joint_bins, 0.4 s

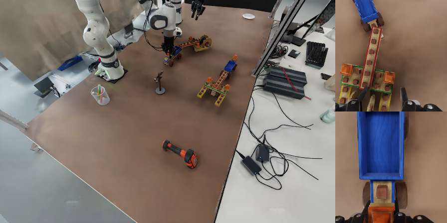R joints 29 5 14 -146 -1 149 -41, 321 -209 87, -2 0 -100, 100 -8 -2, 32. L joints -22 -1 -20 -125 -19 126 88, 374 131 258, -14 -23 -96, -88 47 1, 46. Camera 821 -1087 765, -29 48 -83, 87 49 -2

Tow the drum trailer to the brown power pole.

118 120 124 117 135 132 86 0 127 128 129 129 128 126 129 131
